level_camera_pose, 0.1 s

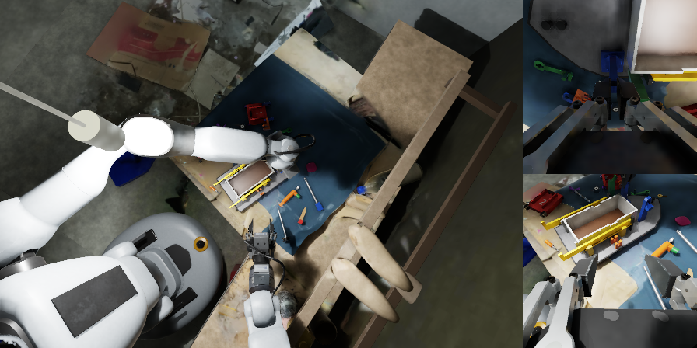R 3 953 -39, 0 63 78, 100 -1 1, 59. L 24 1016 228, -13 96 23, -82 2 -58, 9. Camera 1087, 0 99 13, 100 0 0
R501738240500563578600499501059 L506754307487596523418502442009

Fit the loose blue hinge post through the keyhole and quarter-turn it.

L506754307487596523418502442000
